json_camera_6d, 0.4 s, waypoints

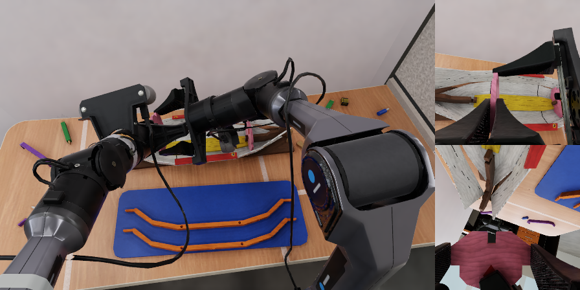R -105 -26 600, -85 28 45, 17 95 -27, 79. L -122 -28 572, 13 -28 95, 95 -23 -19, 4. Camera 646, 0 -56 -83
{"right": {"position": [-0.105, -0.026, 0.600], "rotation": [0.500, 0.150, 0.853, 0.170, 0.949, -0.267], "gripper": 0.079}, "left": {"position": [-0.122, -0.028, 0.572], "rotation": [-0.270, -0.934, -0.235, 0.954, -0.227, -0.194], "gripper": 0.004}}

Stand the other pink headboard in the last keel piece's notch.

{"right": {"position": [-0.105, -0.027, 0.600], "rotation": [0.500, 0.150, 0.853, 0.170, 0.949, -0.267], "gripper": 0.098}, "left": {"position": [-0.121, -0.028, 0.573], "rotation": [-0.276, -0.934, -0.227, 0.952, -0.234, -0.196], "gripper": 0.000}}
